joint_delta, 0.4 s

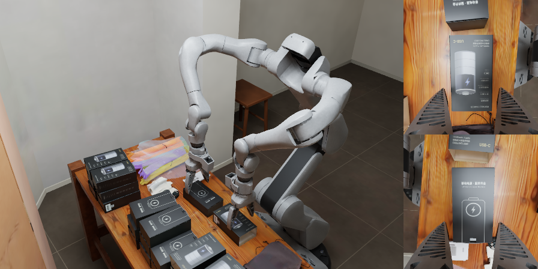R joints 60 -30 -148 -117 64 -38 13, 390 -175 80, 1 0 -100, 99 12 1, 111. L joints -51 29 133 -118 -80 52 -1, 362 116 83, 0 0 -100, -100 -4 0, 114. Base. Head 0 49. Camera 1180 1017 1353, -47 -68 -56, -83 56 0

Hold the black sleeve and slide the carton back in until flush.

R485503500511496504497501 L511495500509502499502501 B500500500 E500500
